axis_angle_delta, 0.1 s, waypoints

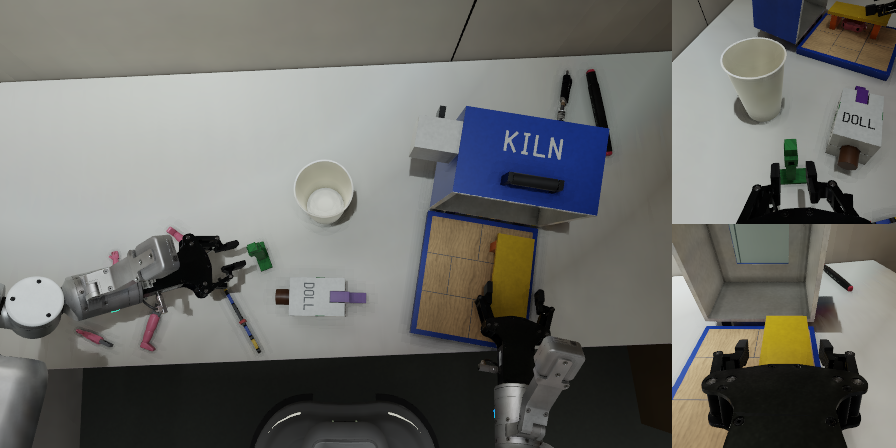R 493 -241 84, 92 -14 -36, -15 -99 0, 67. L 545 173 99, 33 -80 -50, -93 -38 0, 24. Camera 444 10 866, 19 1 -98, 1 -100 -1

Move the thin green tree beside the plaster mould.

right position: 0.0 0.0 0.0; rotation: 0.10 -0.65 0.76 0.2; gripper: 6.8
left position: 1.2 -3.2 -1.7; rotation: 0.74 0.32 -0.59 0.1; gripper: 2.3
